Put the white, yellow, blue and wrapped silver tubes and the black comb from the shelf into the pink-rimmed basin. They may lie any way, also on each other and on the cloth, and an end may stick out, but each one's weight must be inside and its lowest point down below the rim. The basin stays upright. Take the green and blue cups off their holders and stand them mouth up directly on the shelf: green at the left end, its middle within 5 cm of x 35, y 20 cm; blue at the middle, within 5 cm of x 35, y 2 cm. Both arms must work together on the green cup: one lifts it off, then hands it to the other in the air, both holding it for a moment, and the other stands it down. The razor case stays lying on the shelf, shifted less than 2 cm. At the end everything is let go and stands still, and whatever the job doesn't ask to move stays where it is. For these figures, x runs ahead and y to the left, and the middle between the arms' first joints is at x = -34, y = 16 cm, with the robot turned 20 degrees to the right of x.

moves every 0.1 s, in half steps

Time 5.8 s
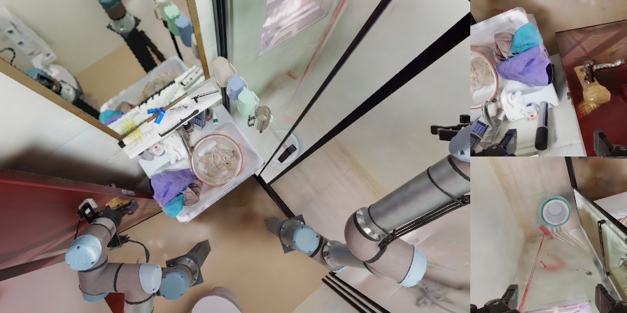C578 R647658308484589544405499468088 L393733256486589544404499472088

L508498507497508503460
L517498513492516505460
L536496529483536511460
L551492541477552517490
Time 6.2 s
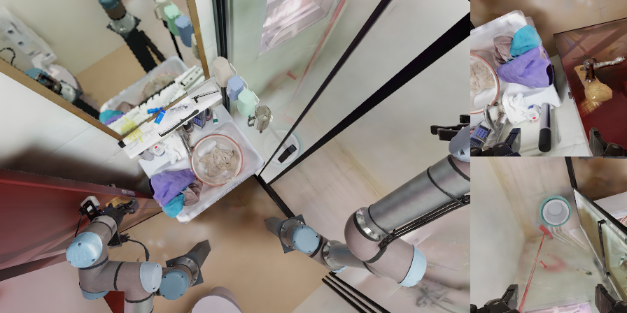C578 R647658308484589544405499468088 L395733257487589543403498476080

L571490561466572522467
L585488575460588526482
L587492605455596528500
L584496628455600530500
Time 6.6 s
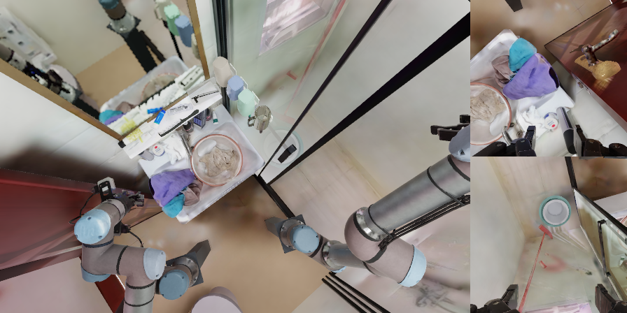C578 R647658308484589544405499468088 L404732266490594531402486512047

L565504661457594529500
L549510687460588526500
L528518709466578523500
L513522723469568520500
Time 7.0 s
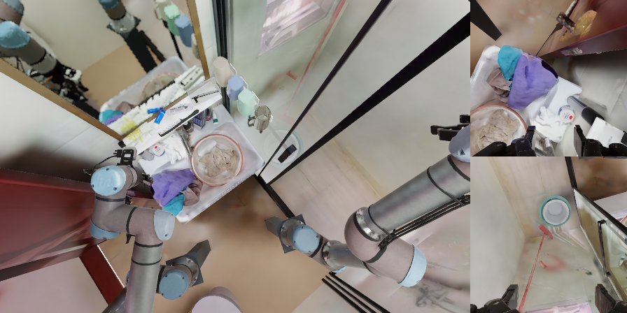C578 R647658308484589544405499468088 L410732284489597520414481546047

L502526723472560517500
L493528717475554516500
L491526693478546513500
L490524669482540513500
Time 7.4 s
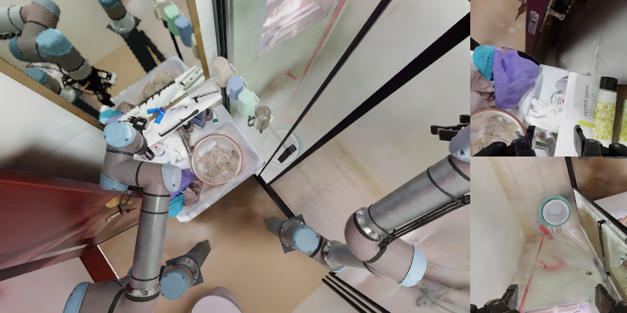C578 R647658308484589544405499468088 L411735313485598511431482570047

L491520631486530508500
L492516600489522507500
L495510564494514504500
L496506539497508503500
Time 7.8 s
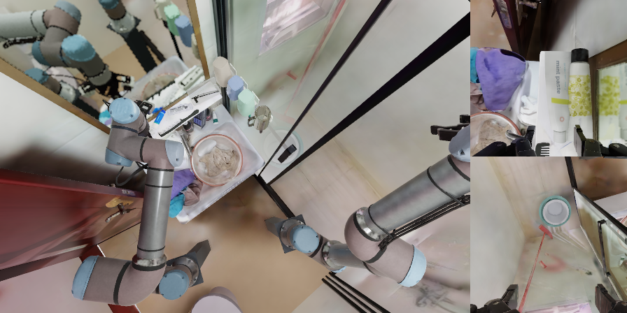C578 R647658308484589544405499468088 L410737325484598508439483577047

L499504521
L498502510
L499502504
L499500502
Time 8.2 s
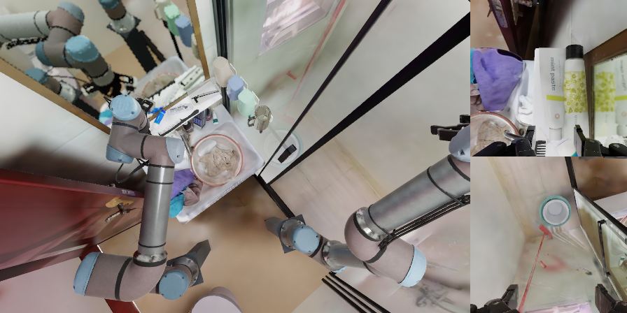C578 R647658308484589544405499468088 L410737328483598508440483579047

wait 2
L493514502502498501500
L486528503506494502500
L481552506507492505500
L476568506509492505500
L479566505507494505500
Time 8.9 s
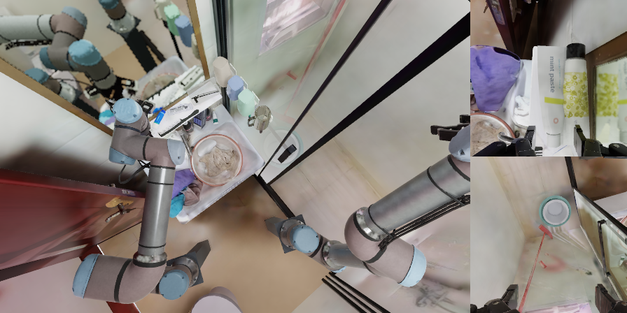C578 R647658308484589544405499468088 L408743328481598510439481577047

L481560506506496502500
L486544503
L490530503
L493518502502500501460
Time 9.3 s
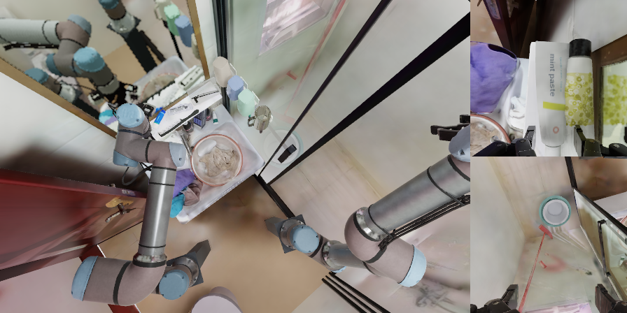C578 R647658308484589544405499468088 L407749329481597511438479576047

L496510500500500500460
L498504499500500500460
hold
L498500499500500500460
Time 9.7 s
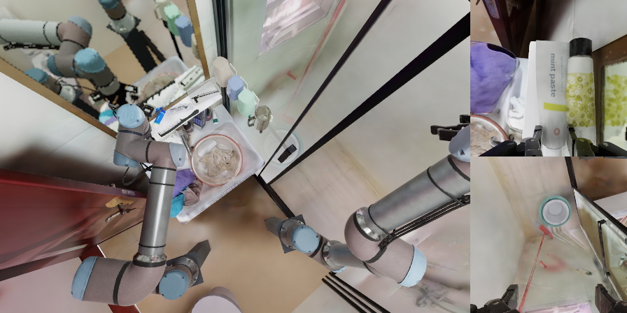C578 R647658308484589544405499468088 L406749329481597511438479576031

L498500499500500500469
L498500499500500500469
L503486493500500500469
L507472488
L521446478
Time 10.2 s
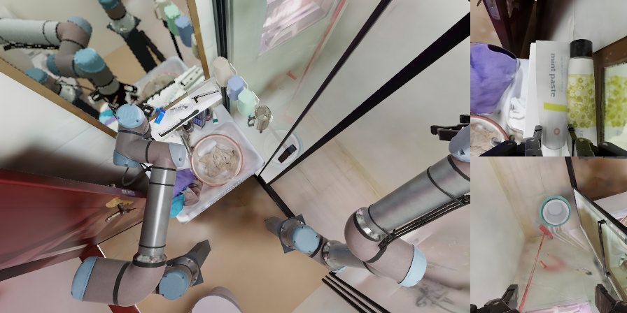C578 R647658308484589544405499468088 L406748328481597511438479576031

L536424473
L567428470503500499490
L592438466504500500490
L632460466506502500490
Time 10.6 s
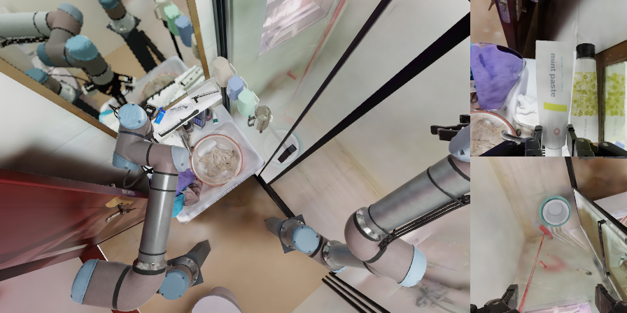C578 R647658308484589544405499468088 L413740325481597512438479575031

L663476463508502501490
L689504464511502500490
L704526468511502500490
L703560476511502500490
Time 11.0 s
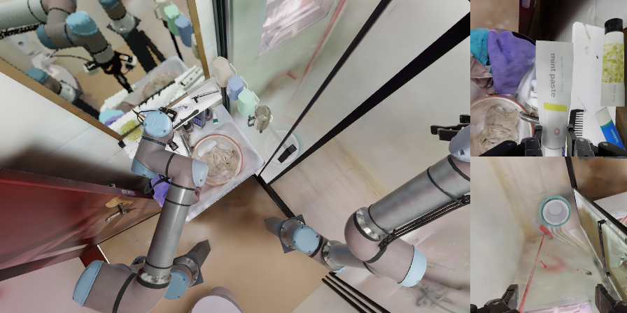C578 R647658308484589544405499468088 L434740321481597516439476575031

L698590485511502500490
L677624496511502500490
L659652504508502501490
L636674513506502500490
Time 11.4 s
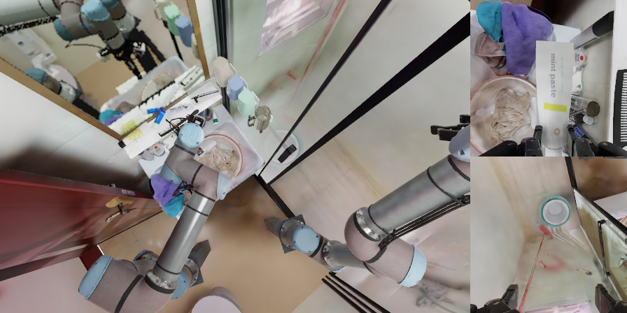C578 R647658308484589544405499468088 L456753321481596520439472574030

L618692521506502500490
L604702524
L596708528
L583712529504502500490
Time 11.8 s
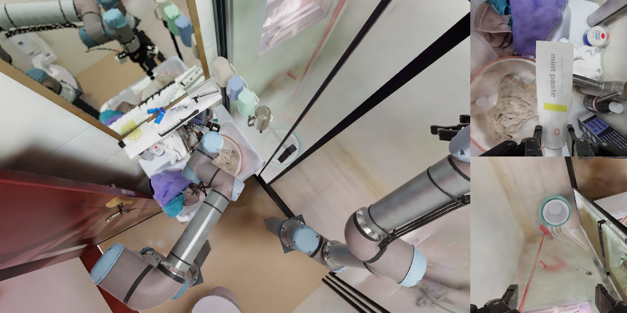C578 R647658308484589544405499468088 L469777324481596522440471574030

L574716530
L559720531
L546724532
L529726532
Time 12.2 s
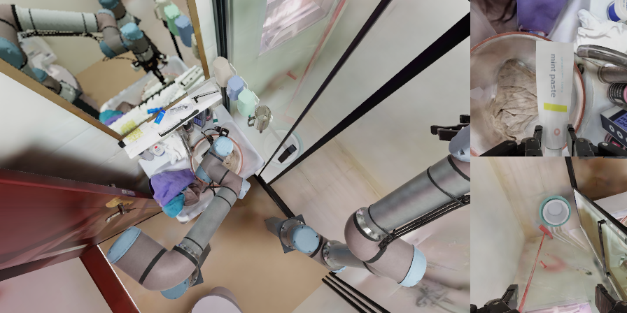C578 R647658308484589544405499468088 L477803328481595523440470574030

L513726533502500501490
L501714532
L489704530
L484676526
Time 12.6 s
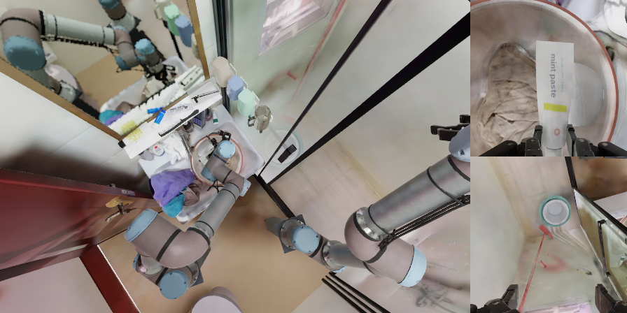C578 R647658308484589544405499468088 L478828332481595524440470574030

L483654522
L486618514
L489590511
L492560505500500500514
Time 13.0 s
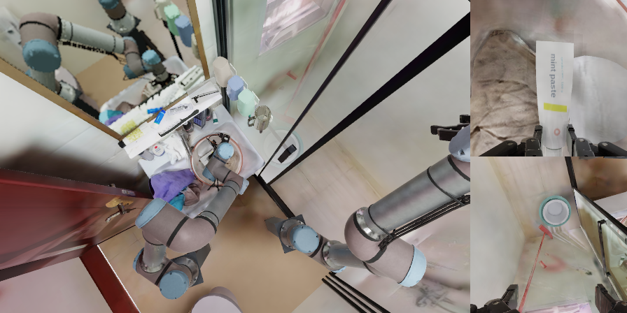C578 R647658308484589544405499468088 L477844334481595524440469574030

L495540502500500500513
L496524500500500500513
L498514499500500500513
L498508499500500500513
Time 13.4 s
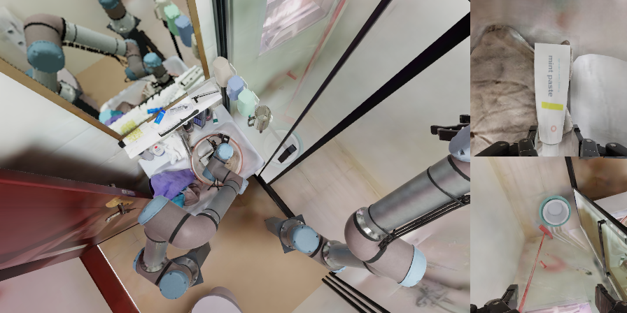C578 R647658308484589544405499468088 L476847334481595524440469574043

L498506499
L498504499
hold
hold
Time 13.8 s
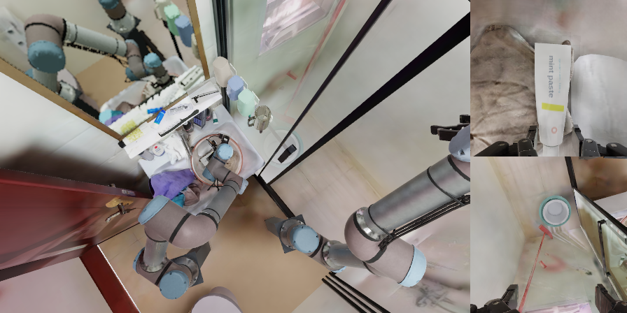C578 R647658308484589544405499468088 L476848334481595524440469574044

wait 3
L500482496
L498466489
L496430477
L493398467
L490358453
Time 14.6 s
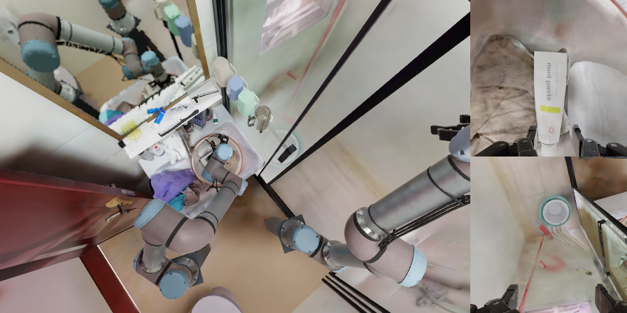C578 R647658308484589544405499468088 L475841332481595524440469574044

L485328443
L473306436502500501509
L461294432504500501509
L444290432503500503509
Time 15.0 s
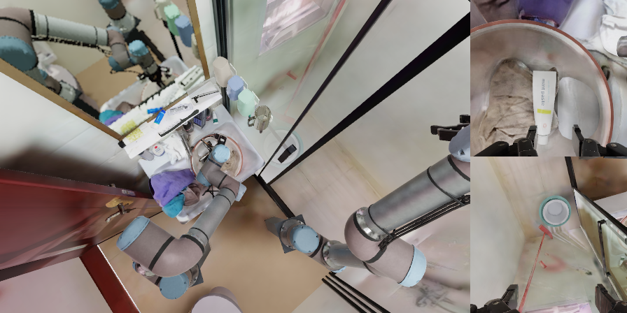C578 R647658308484589544405499468088 L472819325481595524440469574045

L433290434505502504509
L414294438506502507505
L400300443506502507500
L386304446508502507500
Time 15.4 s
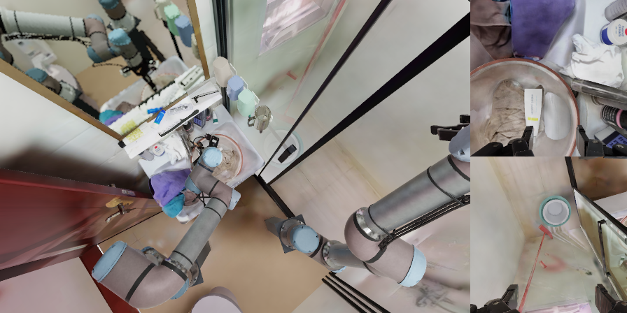C578 R647658308484589544405499468088 L463795318479594526441466574053

L376308449507500509500
L371310451509500510500
L368310453509500510500
L365312456509502510500
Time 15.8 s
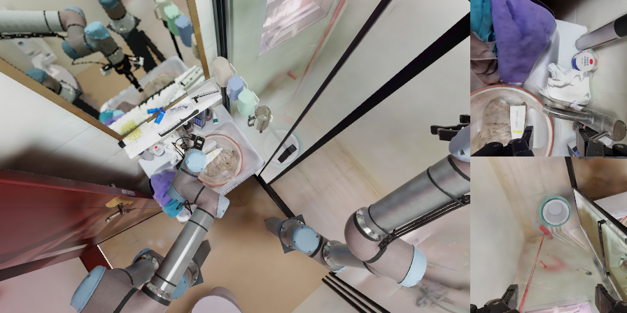C578 R647658308484589544405499468088 L448772312475592529443462573053

L362314457509502510500
L350324467510502508500
L340332476510502508500
L324356498510502508500
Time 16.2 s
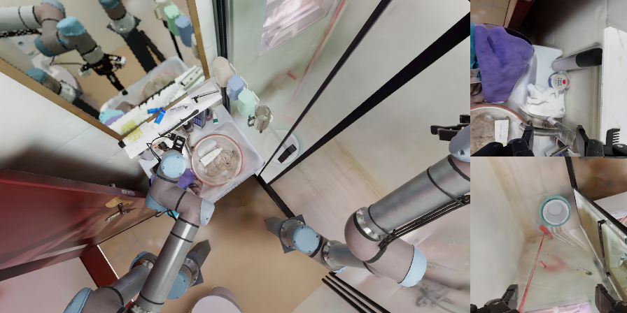C578 R647658308484589544405499468088 L430752308472590533445457572052

L310378516510502508500
L309410537508500507500
L310438550506500507500
L333464557504500506500
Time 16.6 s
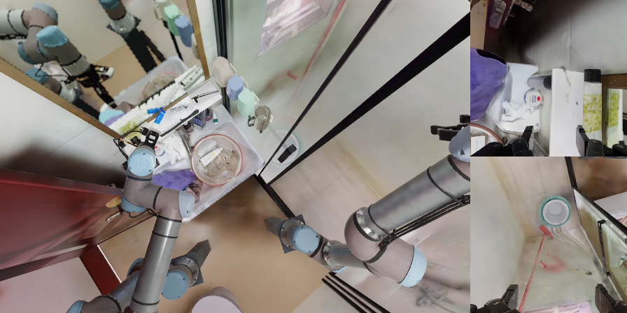C578 R647658308484589544405499468088 L408740312469588536447453570052

L352482558
L386492549
L412496540
L443498526
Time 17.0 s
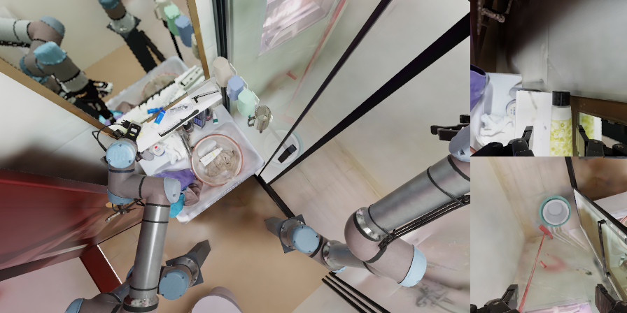C578 R647658308484589544405499468088 L392739318468588536448452570052

L467498515
L484498509
L492496505
L497496503
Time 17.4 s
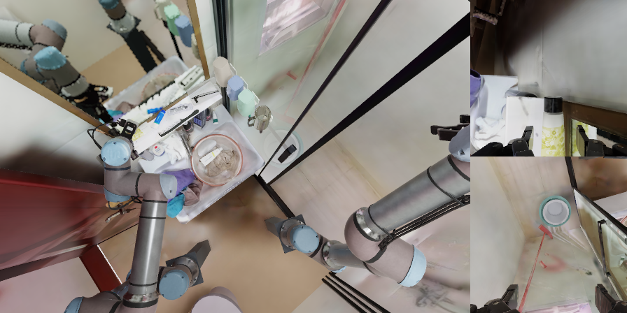C578 R647658308484589544405499468088 L389739319468587536448452570052

L499496502
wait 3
L498512506
L492526510502500501500
L487546518
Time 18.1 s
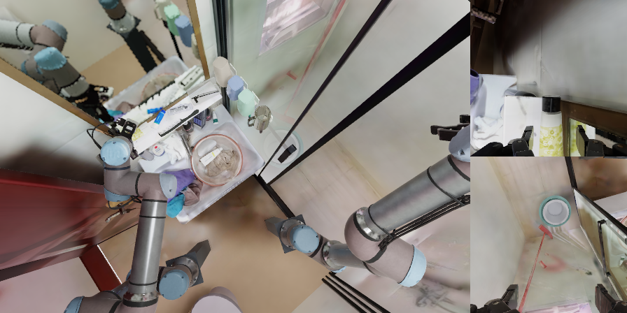C578 R647658308484589544405499468088 L389739320468587537448451570052

L479566522
L479564522
L481558521
L486542514
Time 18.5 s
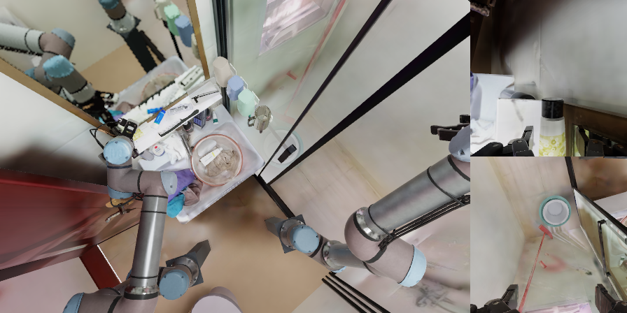C578 R647658308484589544405499468088 L387745322468587537448451570052

L490530509
L493520506
L495514502
L497508501500500500460
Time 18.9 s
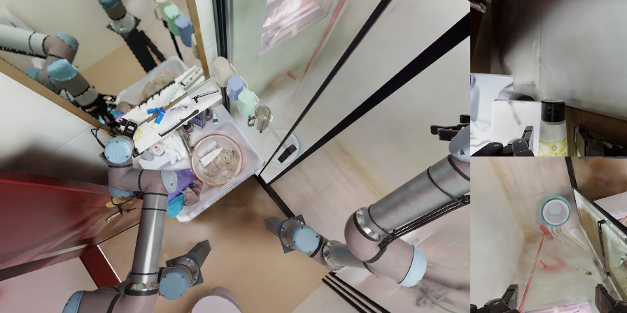C578 R647658308484589544405499468088 L386749324468587538448451569052

L498506499500500500460
L500504500500500500460
L501504498
L501504498500500500460
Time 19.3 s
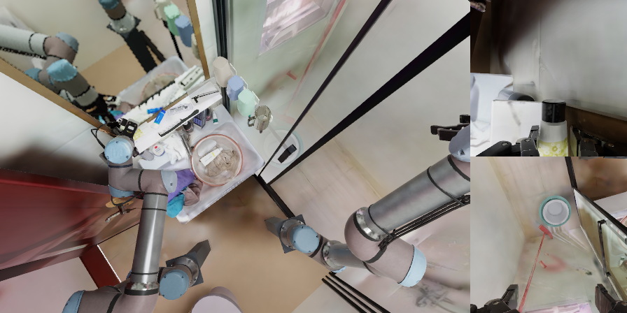C578 R647658308484589544405499468088 L386749324468587538448450569039

L501504498500500500461
L499504497500500500461
L499504497500500500461
hold
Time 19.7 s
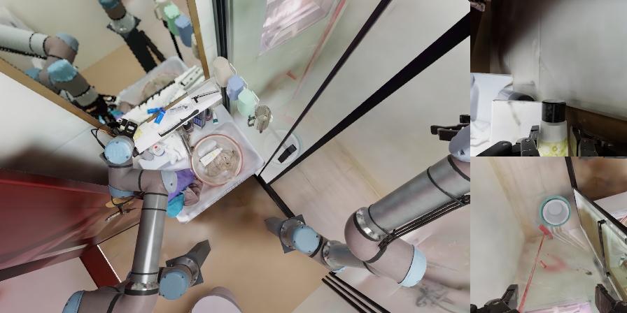C578 R647658308484589544405499468088 L386749324468587538448450569039

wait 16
L505488491
L509474486
L522450476
L537426469499500497490
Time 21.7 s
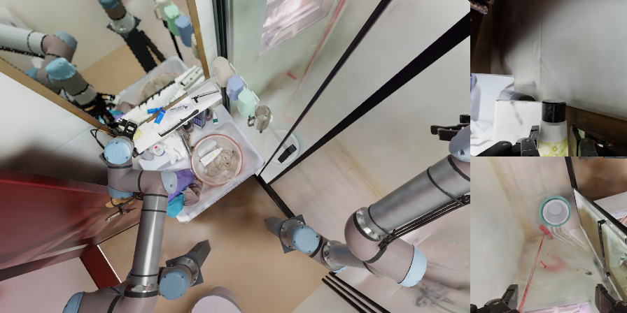C578 R647658308484589544405499468088 L387747322468587538448451569039

L565430463496500494490
L590440459493500491490
L629458452490500488490
L662474445487500484490
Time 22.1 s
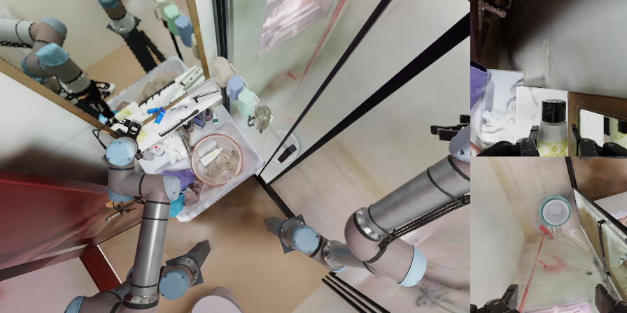C578 R647658308484589544405499468088 L397739318471589535446454571039

L686492442484500481490
L702506439482500478490
L708532441482500478490
L708554446482500478490
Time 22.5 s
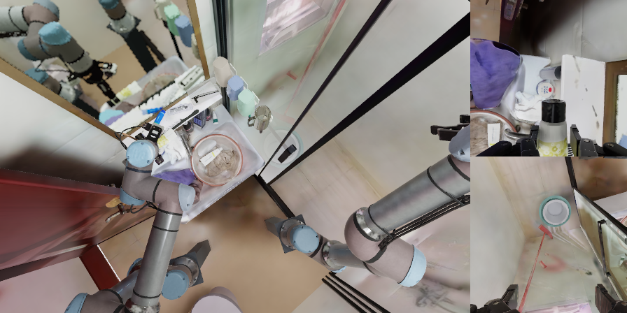C578 R647658308484589544405499468088 L420740311479593529442464573039

L697588454484502481490
L685618463483502483490
L666648475487502484490
L649670483488500487490
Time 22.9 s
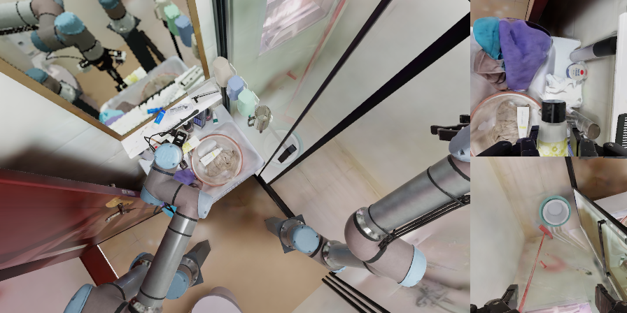C578 R647658308484589544405499468088 L440750307485596524441472575039

L634686490488500487490
L624694495490500488490
L614702498489500489490
L607706500491500490490
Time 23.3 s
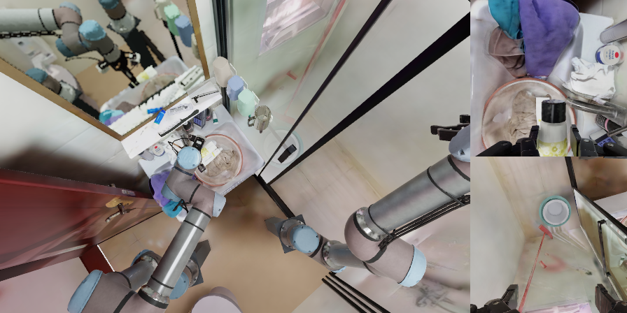C578 R647658308484589544405499468088 L458775307491598519439480577039

L596710500493500491490
L585714500492500493490
L571718499494500493490
L558722498495500496490
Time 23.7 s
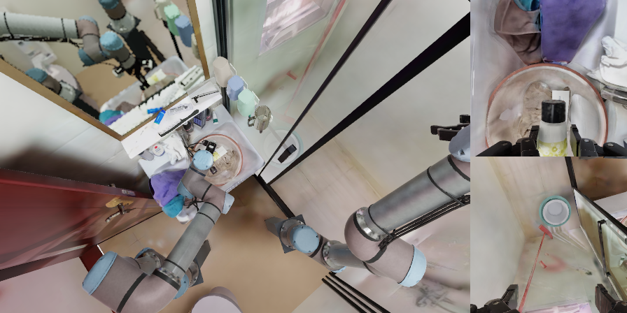C578 R647658308484589544405499468088 L468800308495599516438484577039

L543726499
L530728499
L518718496
L510706495
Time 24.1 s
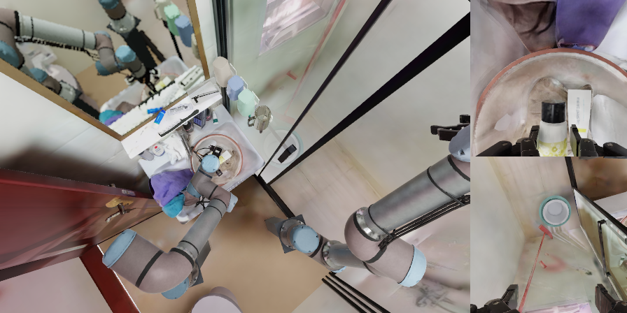C578 R647658308484589544405499468088 L473824308495599515438485577039

L503678497
L499654497
L496618499
L496590500
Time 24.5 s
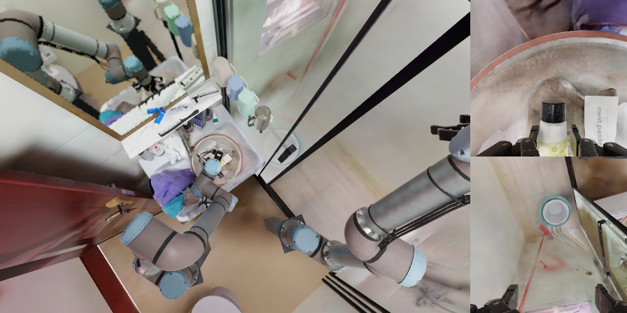C578 R647658308484589544405499468088 L473846308495599515438485577039

L496562499498500499514
L496540499498500499513
L496524499498500499513
L496514499498500499513
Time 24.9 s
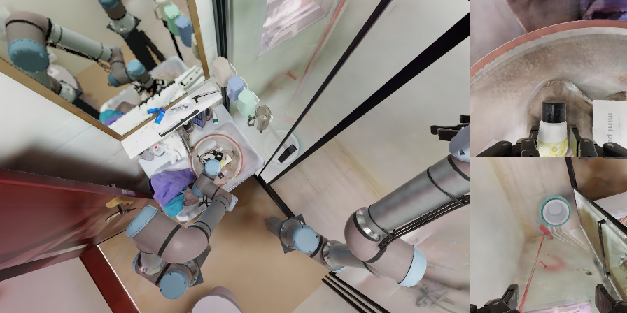C578 R647658308484589544405499468088 L473852308496599515438486577039

L496508499500500500513
L498504499
hold
hold
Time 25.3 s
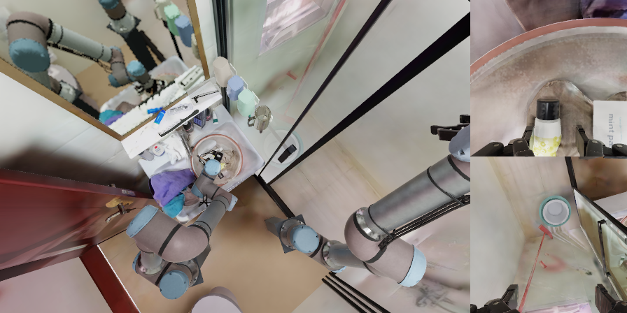C578 R647658308484589544405499468088 L473852308496599515438486577052

hold
L499502497
L499502497
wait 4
L501482498
L501466498
L501426496
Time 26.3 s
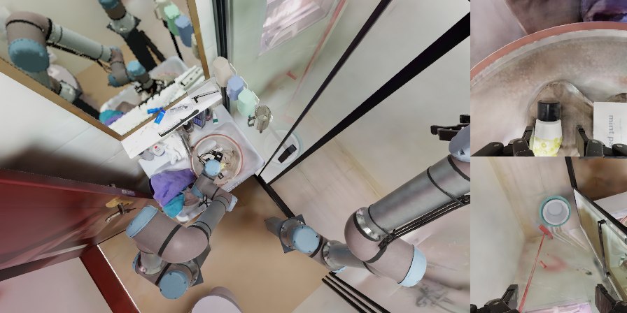C578 R647658308484589544405499468088 L473851308495599514438486577052

L502390494
L502346494
L502312494
L496288499
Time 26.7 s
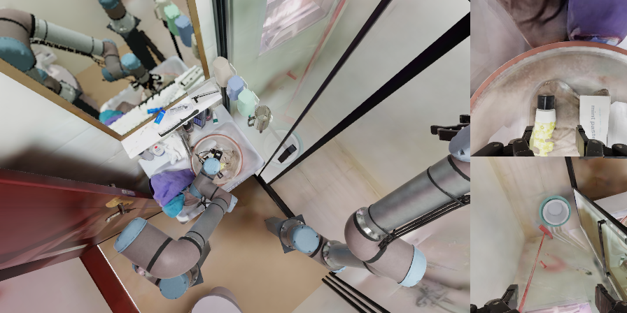C578 R647658308484589544405499468088 L473835307495599514438486577052

L491274501498500499500
L481268510498500499489
L472264517496500499489
L462266528496500499489
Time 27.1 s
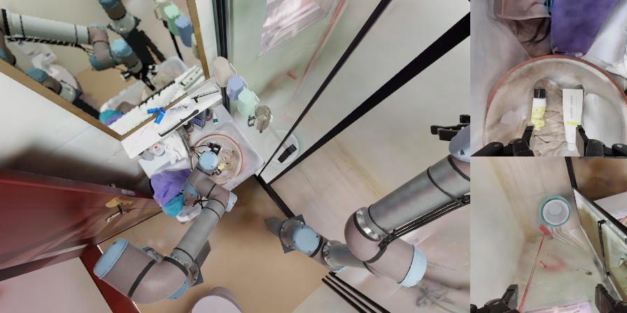C578 R647658308484589544405499468088 L472812308495599514438486578052

L452268537494502500490
L444270547494502500494
L437274553494502500500
L431276559492500499500
